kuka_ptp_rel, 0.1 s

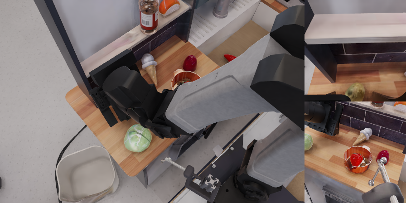R joints 23 93 29 26 19 14, 344 96 119, 81 -1 -59, -2 -100 0, 72. Camera 79 217 679, 34 -30 -89, -65 -76 1

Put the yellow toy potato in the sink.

PTP_REL {A1 -0.06, A2 0.30, A3 -0.38, A4 0.43, A5 0.00, A6 -0.02}
GRIP(69.5)
